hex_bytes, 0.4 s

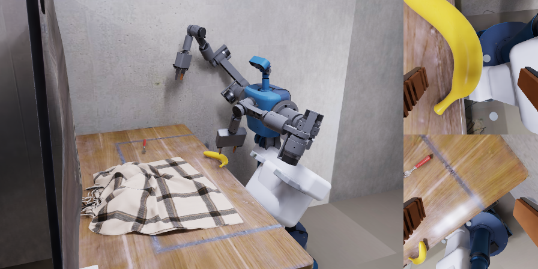R -139 419 2158, -26 96 -10, 34 19 92, 68. L 128 698 1667, -12 87 48, 97 1 23, 68. Camera 771, 0 34 94, 100 0 0

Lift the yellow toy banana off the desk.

8008008008008008000007F17F089A7F87FB8091A6
